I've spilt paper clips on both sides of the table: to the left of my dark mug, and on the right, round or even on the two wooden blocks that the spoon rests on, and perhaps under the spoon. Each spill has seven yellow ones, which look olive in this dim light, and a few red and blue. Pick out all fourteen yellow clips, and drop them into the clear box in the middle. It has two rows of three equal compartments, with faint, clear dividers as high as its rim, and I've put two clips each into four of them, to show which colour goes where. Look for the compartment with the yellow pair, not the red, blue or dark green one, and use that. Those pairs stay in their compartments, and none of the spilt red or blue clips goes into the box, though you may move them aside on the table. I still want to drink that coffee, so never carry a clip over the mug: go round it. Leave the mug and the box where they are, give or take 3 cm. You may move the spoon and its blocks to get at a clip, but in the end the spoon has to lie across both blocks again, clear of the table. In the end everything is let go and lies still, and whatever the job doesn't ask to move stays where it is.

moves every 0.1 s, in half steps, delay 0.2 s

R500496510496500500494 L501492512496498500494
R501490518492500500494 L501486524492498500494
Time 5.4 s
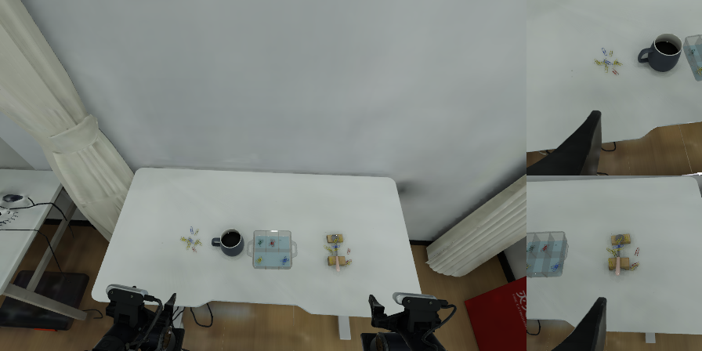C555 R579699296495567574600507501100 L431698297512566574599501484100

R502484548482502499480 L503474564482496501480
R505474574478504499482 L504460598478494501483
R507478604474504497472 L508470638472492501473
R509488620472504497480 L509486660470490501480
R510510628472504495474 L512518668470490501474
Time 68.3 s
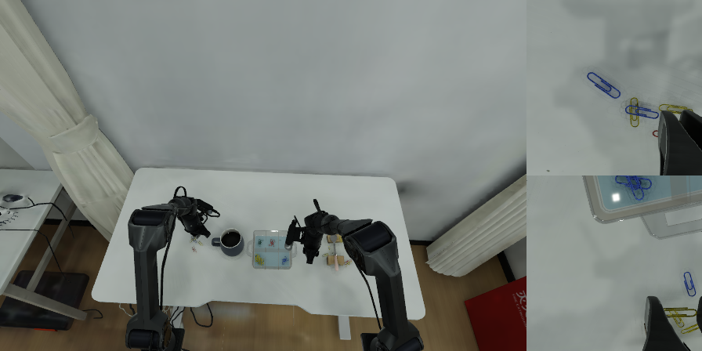C555 R535766344502600495519505598031 L433776370499600496585499447008

R358500450504488504490
R347500477504488504490
R360502512502490502490
R383506531500490498490
R419510558500490498490
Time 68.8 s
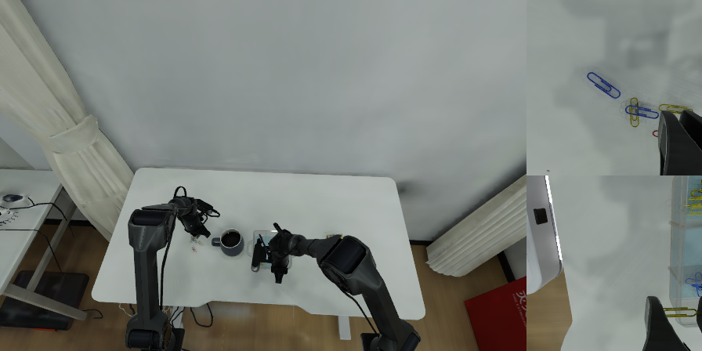C555 R505765334499600498507502600031 L433776370499600496585499447008

R445512577498492498490
R469524567498494498490
R486534555
R495542528
R499546512
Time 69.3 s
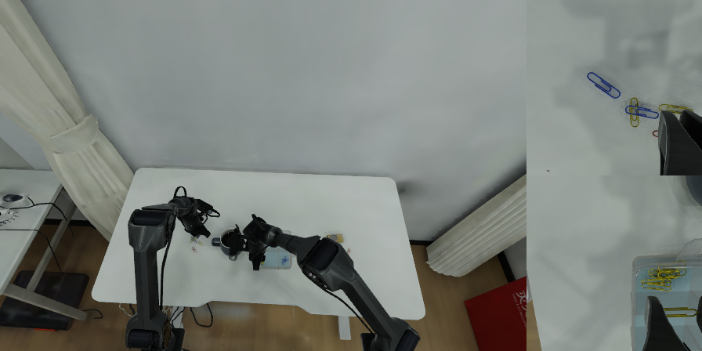C555 R492768346500600498503502600031 L433776370499600496585499447008

R500534506500498498514
R498520506500498500508
R496510508502498502506
R496506508
R496506508
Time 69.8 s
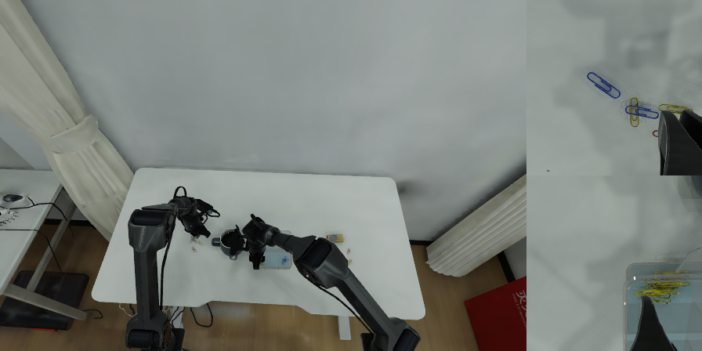C555 R492773347502600497503503600040 L433776370499600496585499447008

R498506506
R498506506
R498492506
R498478504
R510468504500504500500
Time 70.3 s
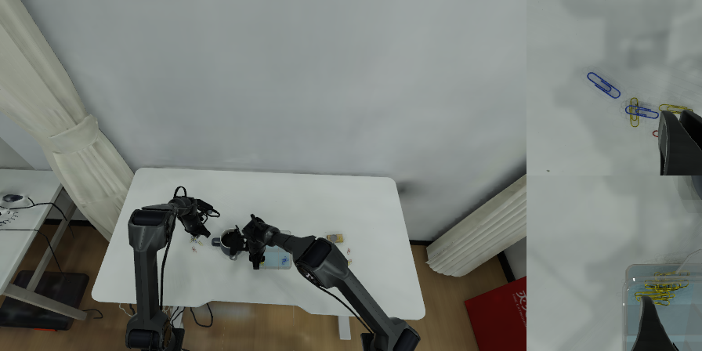C555 R492773347502600497502503600040 L433776370499600496585499447007

R520458505500506500500
R556462507500530500500
R590476506498552498500
R617488509498574500500
R625494514500584502500
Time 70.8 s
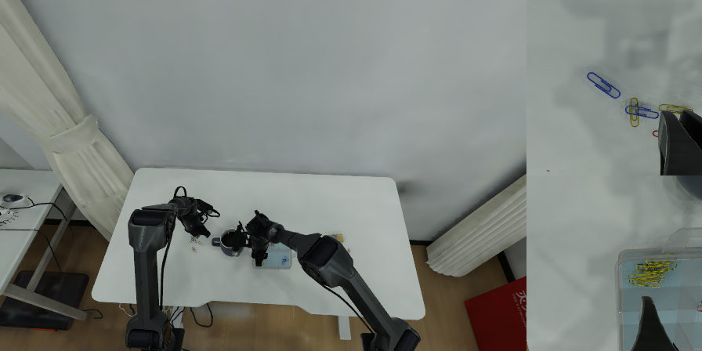C555 R499768348502600497513503599040 L433776370499600496585499447007

R629494514502588502500
R629492512502590502500
R627492512502590502475
R627492512502588500475
R629494512502588500488
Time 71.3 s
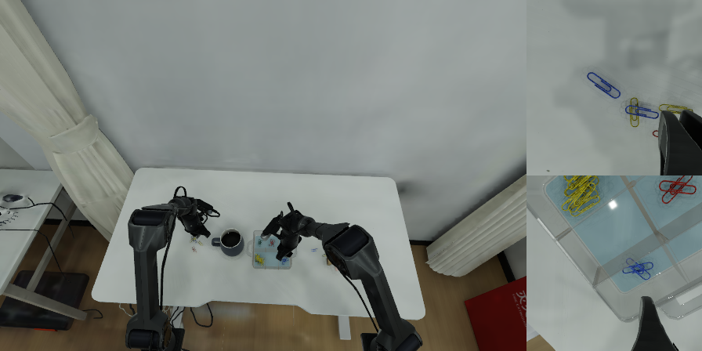C555 R526767351500600497567502575027 L433776370499600496585499447007

R629494510502588500500
R625496510502584500500
R619496509502582500500
R590508506500566502500
R564520503500554502500
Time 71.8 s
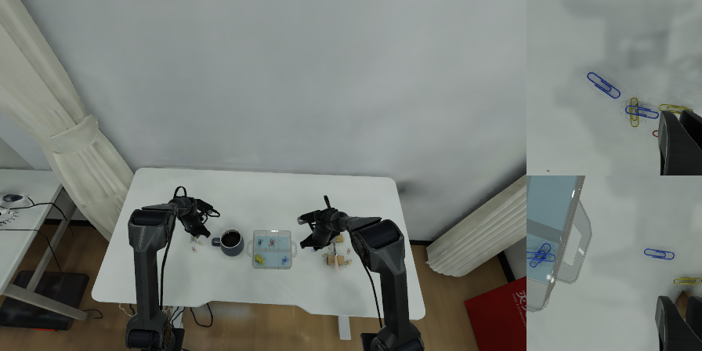C555 R552767355500600498597501524015 L433776370499600496585499447007

R534530498500534500500
R514538491498520500500
R503530486498512500500
R501518486498506500500
R499508488
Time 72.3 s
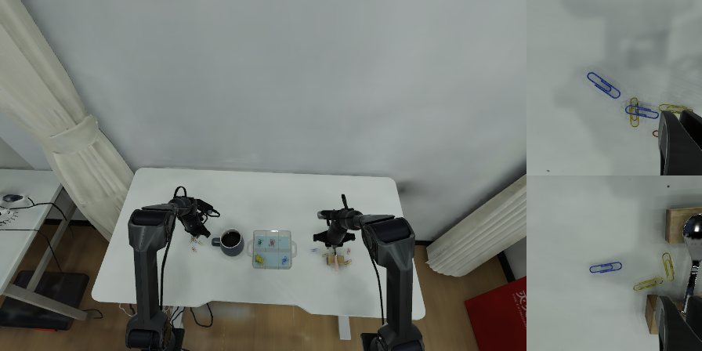C555 R560771357499600500600501501015 L433776370499600496585499447007

R500506490
R501506488
R501506488
R500504490
R500502494
hold
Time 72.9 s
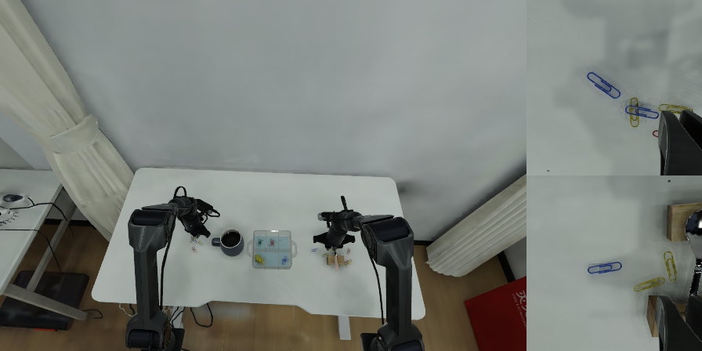C555 R560772356499600499600501500015 L433776370499600496585499447007

hold
hold
R494512500500500500485 L506494490
R490524500502500500485 L511488479
R492536502 L524474451500494500494
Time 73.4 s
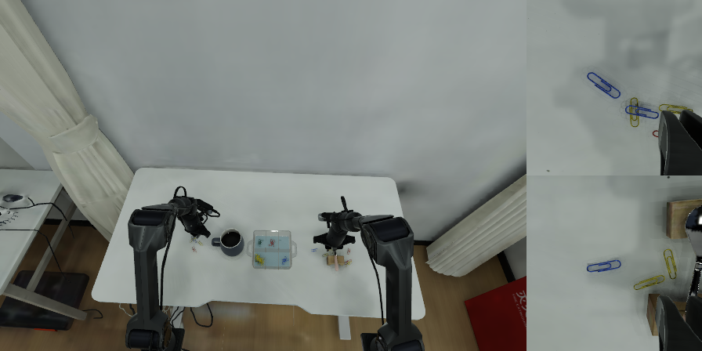C555 R561772355499600499600501499003 L433776370499600496585499447007

R494544504 L539466426498488500494
R496542504504498502500 L556470411500484500494
R496538506506498502500 L564476409500482502494
R498526510506498502500 L588488408502478502494
R498518506 L608496409502476502494
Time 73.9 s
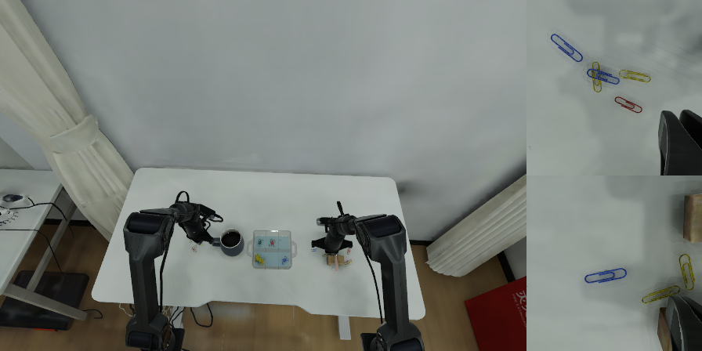C555 R560781355499600500600501498000 L441768357499600496589499454007

R498512504 L623502424502476502494
R498510504 L629502438502476500494
R500512504 L633504470502476500494
R498512506504498500500 L634504498502476502494
R498510506 L637506526500474502494
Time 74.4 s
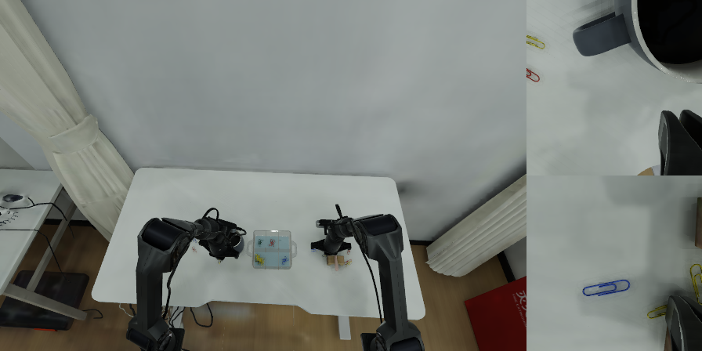C555 R560784355499600501600502498000 L466767343499600498595500469007

R498508506 L632510534496474504494
R497508512 L608516531496478504494
R495508518 L585520524496484504494
R493508524 L550536510496490506494
R491506528 L526552499496496506494
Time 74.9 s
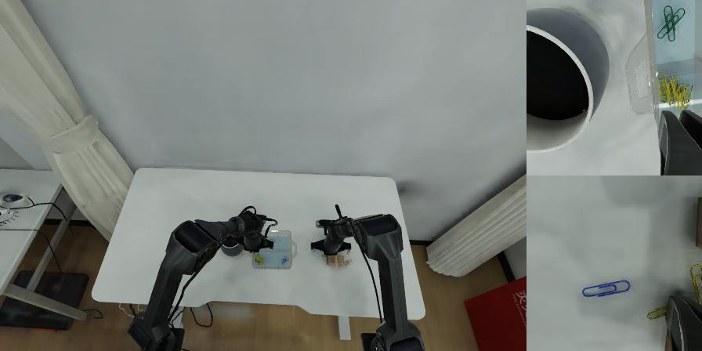C555 R560784355499600501600501498000 L493767352500600500599500484007

R491506526 L508556492496498504494
R493508520 L500554490
R495494514 L500538494498500502514
R495480512 L502522498500500502508
R495452512 L502514498
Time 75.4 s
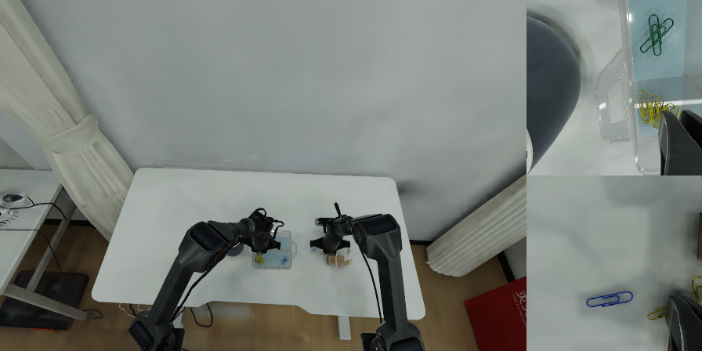C555 R559784357499600501600501498000 L495775352497600497599502486010

R495424512 L502510498
R496422508502518502500 L502498498
R498438502498536502500 L502486496
R500456496496562502533 L498470494
R500462496494580502533 L494454492
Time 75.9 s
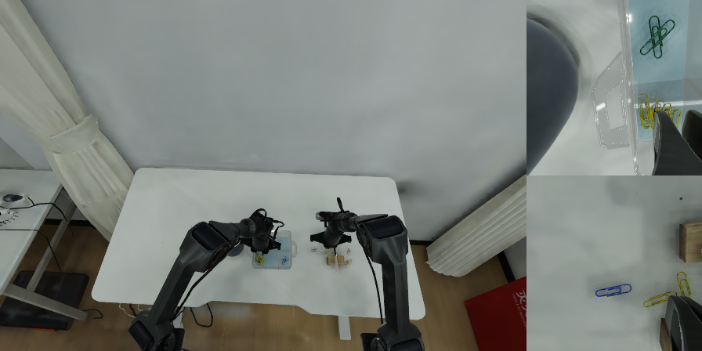C555 R559774360498600504600502491000 L495775352498600498599502487015

R496462498496590502523 L465460480500490500500
R492462500496592502500 L436476463498480502500
R486472505498592502500 L396494449498462502500
R482484507498590502500 L371500444500450502500
R484496509500590500500 L358500456502444500500
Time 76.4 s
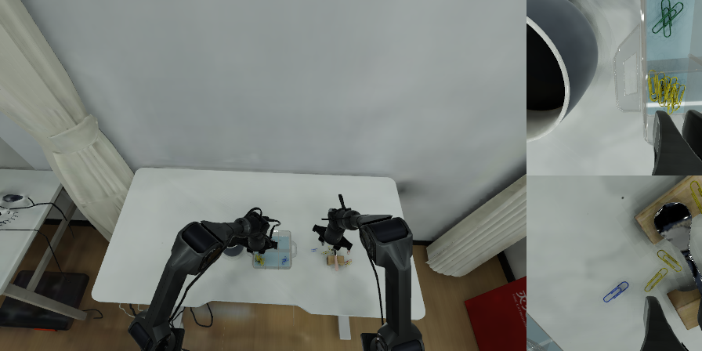C555 R559769358500600500578500437033 L488768347497600497600502495015

R486508509500592500500 L357500470502444500500
R492518506498564500500 L356500504502444500519
R496526504498538500500 L355500531502444500519
R496516508500514500500 L360500558502444500509
R494504510 L365500574502444500500
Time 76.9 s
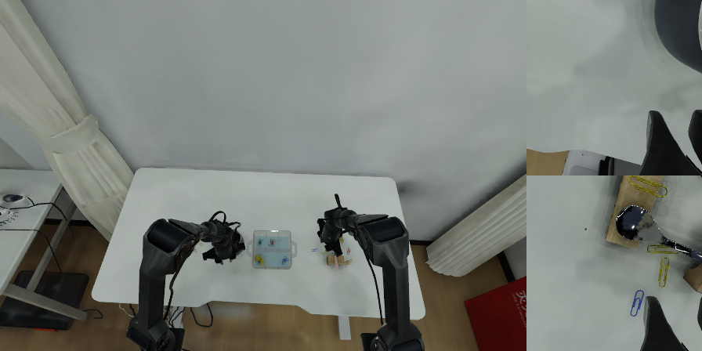C555 R558772357501600498535498406033 L459767344498600496593503536033

R495496514 L392504587502448500500
R495494514 L414512594500450500500
R495494514 L445528569496460500500
R495494512 L466540546494466500500
R496496510 L485546517492478500500
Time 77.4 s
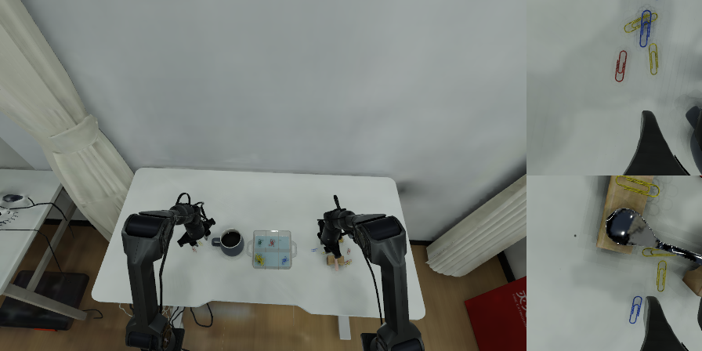C555 R558773357501600498532497405033 L437768363499600501574500568033

R496498506 L494548500494488500500
L498534492494494500500
L498520494
L498510498
L498506498
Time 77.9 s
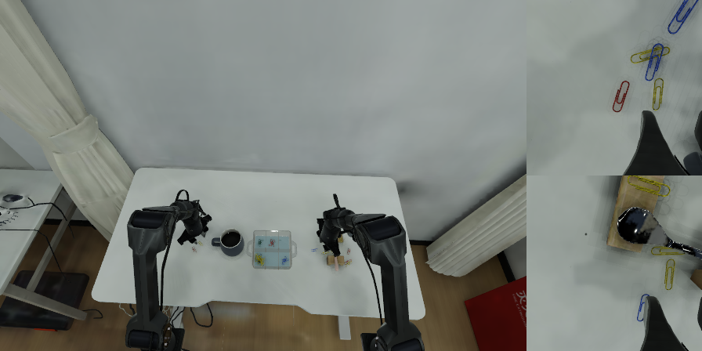C555 R557773359501600499533499405033 L435775365499600497568503573033

L498506496
L500506498
L500504498
hold
hold
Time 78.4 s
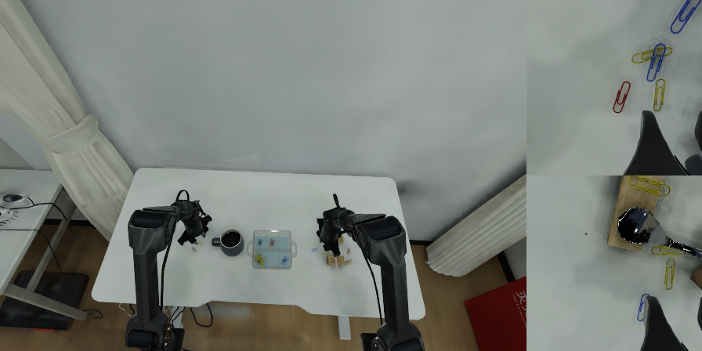C555 R557773359501600499533499405033 L435776364499600496567503574033

hold
R504510498498500500487 L500514498500498498491
R508520494498500500487 L500526498500498500491
R508534496500500500494 L500538498500498500495
R506542498 L498542498
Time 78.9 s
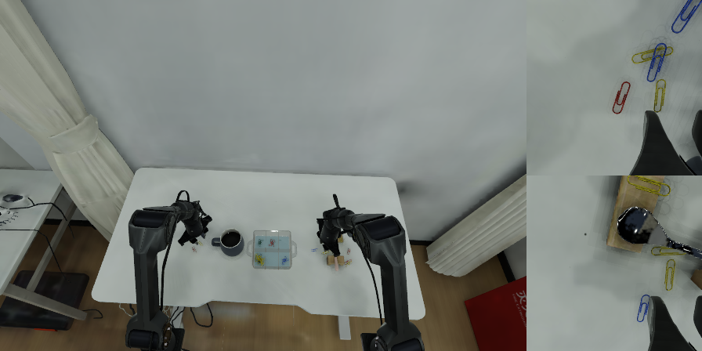C555 R557774358501600498533498405021 L435777364500600497567503574025

R506544498502502500500 L498530500
R506540498 L498518502
R506528498 L498508504
R506516500 L498504504
R504508502 L498504502502502500500
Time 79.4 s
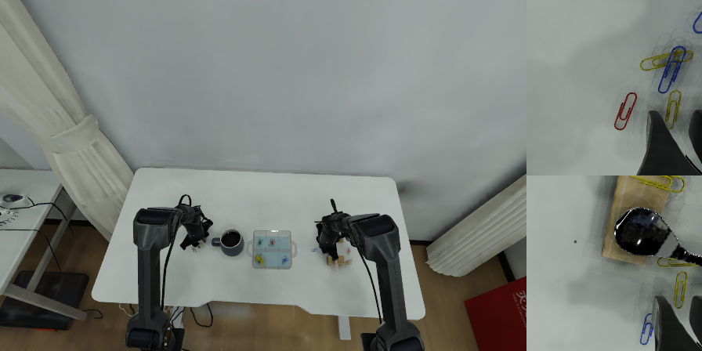C555 R557782358501600499532499405021 L436783364500600496566503575024

R504506502 L498506502
R506506502 L498512500
R504508502502500500500 L498516498
R504512502 L498512498
R506516502504500500500 L498508498
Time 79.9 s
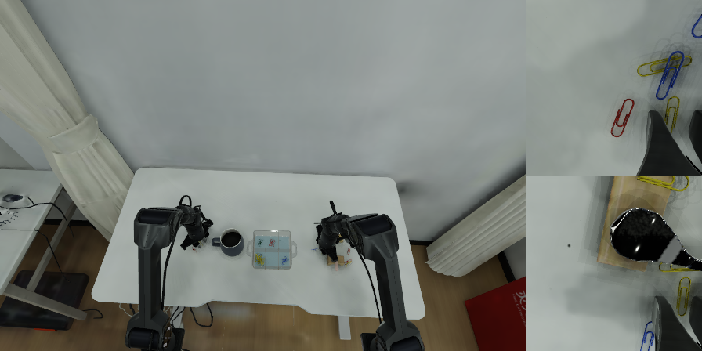C555 R557784358501600499531499405021 L436785364500600497566502575024

R506512502 L498508498502502500476
R506510502 L498508500502502500476
R506510500 L498508494500502500490
R506512500 L496508490498502502494
R506512500 L498508492498502502494
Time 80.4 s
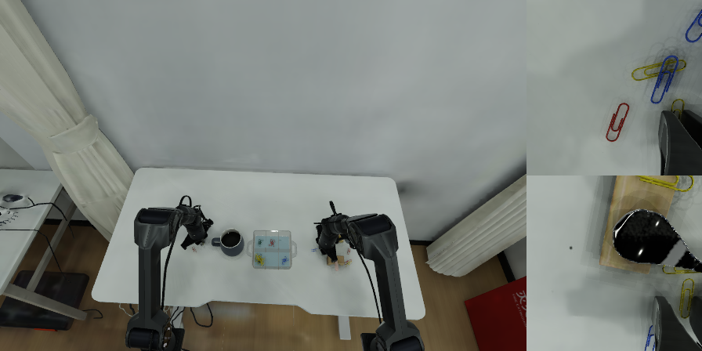C555 R557784358500600500530500405021 L436785365500600499566501575007

R506510500 L498508492498502500494
R506510500502496500479 L498508492
R506510500500498500479 L498508492
R506510500502498500492 L498506492
R506512498 L498508492
R506510498 L498508492
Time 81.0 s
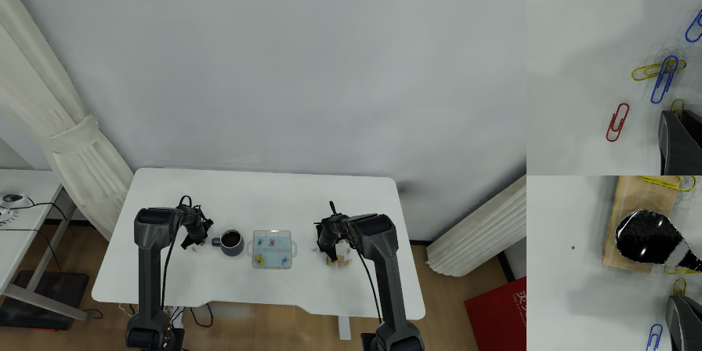C555 R557784358500600500530500405000 L436785365500600499566501575007

R506510498 L498506492
R506510498 L498498492
R506510498 L498490492
R506504498 L498470492496500502494
R506498498 L498448492494500502494
R506478498498498500500 L498444494
R506460496496498498500 L498446496
R506444496 L500464498
R506434494494498498500 L500476496
